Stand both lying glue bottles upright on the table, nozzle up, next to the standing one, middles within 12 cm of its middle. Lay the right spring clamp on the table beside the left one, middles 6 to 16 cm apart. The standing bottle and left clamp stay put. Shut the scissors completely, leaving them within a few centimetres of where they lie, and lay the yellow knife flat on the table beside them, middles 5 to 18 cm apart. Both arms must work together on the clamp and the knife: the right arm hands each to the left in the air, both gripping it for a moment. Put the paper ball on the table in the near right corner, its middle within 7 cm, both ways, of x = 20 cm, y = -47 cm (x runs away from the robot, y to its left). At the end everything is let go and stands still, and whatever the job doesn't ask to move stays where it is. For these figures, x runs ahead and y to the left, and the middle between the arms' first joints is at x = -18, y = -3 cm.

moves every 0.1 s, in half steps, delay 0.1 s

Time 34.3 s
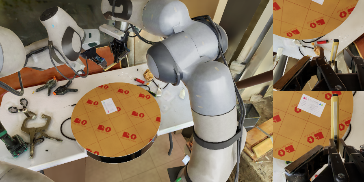C547 R476650438477594474424499565014e536570346 L462638417531588536424500565042e417552283

R508482479 L501498504
R508482479
R509482480
R509482480
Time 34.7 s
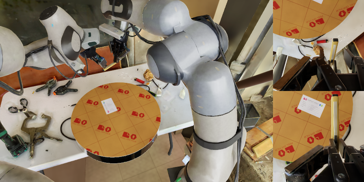C547 R475649438477594474424499565014e536569346 L461638418531588536424500565042e417552283

R509484482
R509490488
R510498492
R510506494
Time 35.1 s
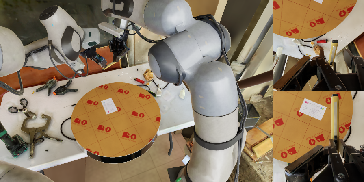C547 R475646436476593473424500565014e537569345 L462638418531588536424500565042e417552283

R511508499
R506508502
R503504503
R501500504
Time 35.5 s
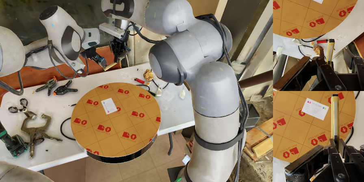C547 R477647435478593472424501565014e538568344 L462638418531588536424500565042e417552283

R498500506
R498498506
R498500506
R499500504
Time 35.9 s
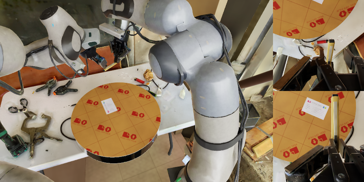C547 R477647435478594473424501565014e538568344 L462638418531588536424501565042e417552283

hold
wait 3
L509512513
L517520523
L523526531
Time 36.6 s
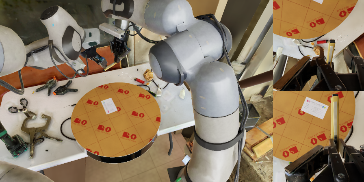C547 R477647435478594473424501565014e538568344 L462639418531588535424501565042e418552284

L525526531
L523526531
L520524526
L517520521
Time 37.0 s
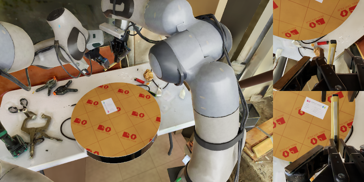C547 R477647435478594473424501565014e538568344 L464643421530589534424501565042e419553289

L514516516
L511510511
L511508511
L513510512
